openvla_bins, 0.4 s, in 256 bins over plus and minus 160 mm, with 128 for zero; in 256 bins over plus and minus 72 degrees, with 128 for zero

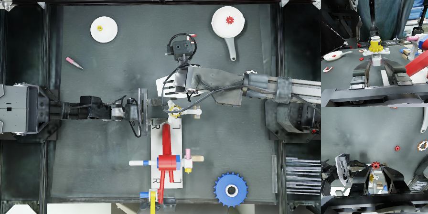R 65 -50 680, -1 1 100, 99 -13 1, 27. L 40 16 728, 100 0 -2, 0 100 -6, 28. Camera 832, -1 -6 -100

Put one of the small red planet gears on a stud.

105 147 116 130 127 100 95 128 128 128 128 128 128 0
